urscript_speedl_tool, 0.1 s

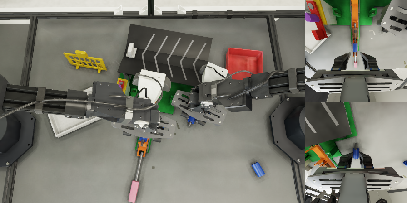R 123 762 189, -1 100 -1, 90 1 -44, 20. L -25 678 126, -1 100 0, 98 1 -20, 43. Camera 780, 0 95 30, 100 0 0

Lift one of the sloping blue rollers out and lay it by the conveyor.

speedl(in_tool([-0.003, -0.002, 0.000, 0.00, 0.00, 0.00]), a=5) # right
rq_move(75) # right
speedl(in_tool([0.007, -0.003, 0.043, 0.00, 0.00, 0.00]), a=5) # left
rq_move(74) # left
